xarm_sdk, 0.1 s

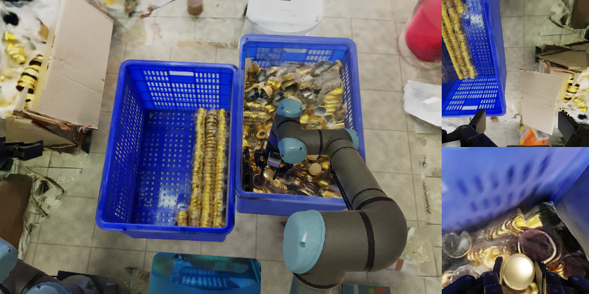R 489 -175 281, -42 8 -91, 18 98 0, 42. L 373 459 729, 50 -1 -87, 0 100 -1, 88. Camera 132 -45 1550, 33 4 -94, 11 -99 0
right.set_servo_cartesian([488.9, -175.5, 281.2, 179.9, -25.0, 169.8])
right.set_gripper_position(405)
left.set_servo_cartesian([372.6, 459.0, 728.8, -179.5, 30.1, -179.8])
left.set_gripper_position(850)

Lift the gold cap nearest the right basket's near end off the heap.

right.set_servo_cartesian([491.1, -176.3, 292.2, 179.0, -24.5, 171.1])
right.set_gripper_position(9)
